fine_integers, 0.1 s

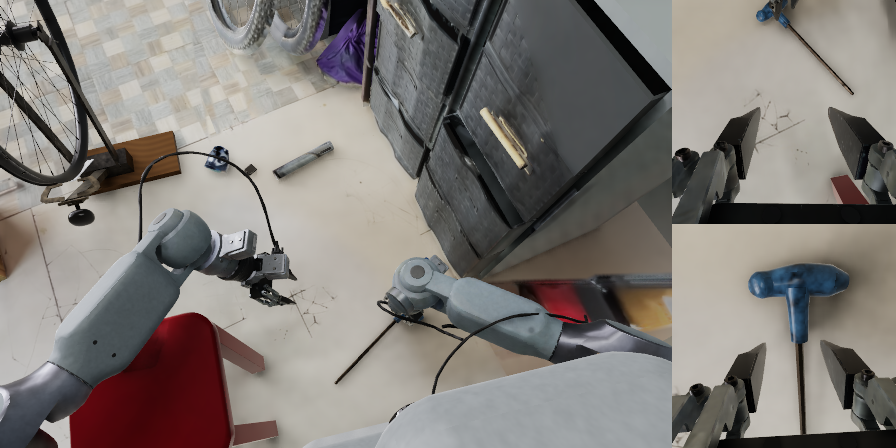R 301 -117 60, 0 0 -100, -86 -52 0, 44. L 364 118 243, -20 -53 -83, -97 20 11, 53. Camera 114 81 1194, 37 -8 -93, -21 -98 0
30082,-11709,6012,-27353,15420,-7,4436,36376,11848,24257,16656,-19816,3857,5251

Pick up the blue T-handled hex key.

29719,-12636,5146,-27266,15514,-30,4499,36358,11822,24272,16660,-19829,3853,5223
